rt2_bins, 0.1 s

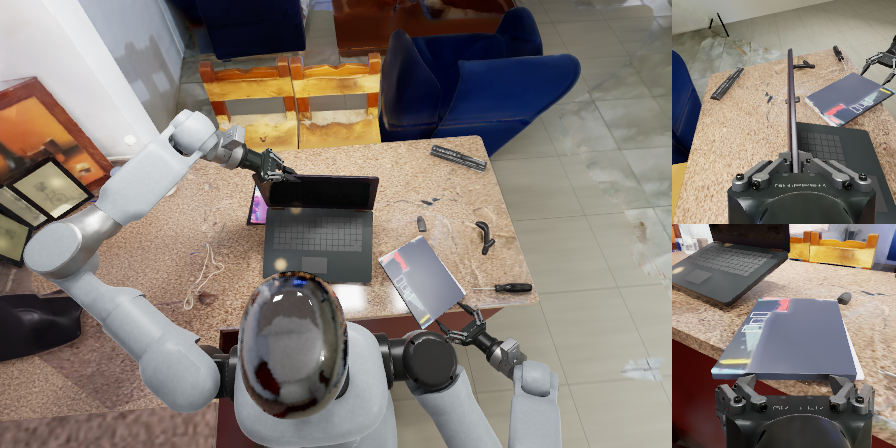R 173 -394 10, 76 46 -46, 52 -85 1, 87. L 498 20 298, 1 -75 -66, -98 11 -15, 9. Camera -92 -48 1133, 47 -3 -88, -8 -100 -1

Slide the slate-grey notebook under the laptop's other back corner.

0 133 131 128 128 128 131 34 128 128 128 128 128 128 255
